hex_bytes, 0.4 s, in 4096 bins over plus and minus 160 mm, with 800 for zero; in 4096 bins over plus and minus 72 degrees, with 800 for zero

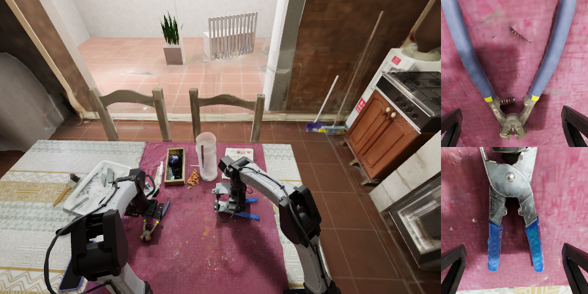R 62 783 403, 0 100 -1, 9 1 100, 98. L -320 798 345, 0 100 -2, 99 0 -11, 98. Camera 855, -1 73 68, 100 1 0

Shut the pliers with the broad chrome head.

8007F98848038037FE000800800800800801800002
